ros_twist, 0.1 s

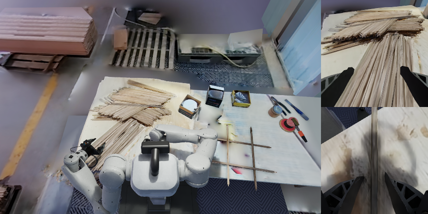R 212 45 20, -25 19 -95, 61 79 0, 41. L 257 400 157, 74 -32 -58, -39 -92 2, 82. Camera -192 -32 1361, 51 1 -86, 0 -100 -1

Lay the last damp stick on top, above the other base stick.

right_twist: {linear: {x: -0.015, y: 0.004, z: -0.010}, angular: {x: 0.02, y: 0.02, z: 0.00}}
right_gripper: {position: 0.042}
left_twist: {linear: {x: 0.000, y: 0.000, z: 0.000}, angular: {x: 0.00, y: 0.00, z: 0.00}}
left_gripper: {position: 0.082}
